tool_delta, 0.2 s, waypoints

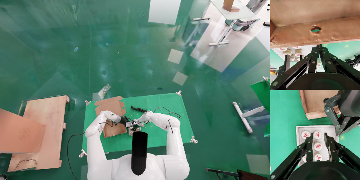R -63 1392 290, -38 93 -3, -9 0 100, 30. L -82 1417 350, 45 89 5, -9 0 100, 2. Camera 1442, -2 88 48, 100 2 0

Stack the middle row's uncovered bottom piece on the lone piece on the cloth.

R500497512500499500501 L500500500500500500498
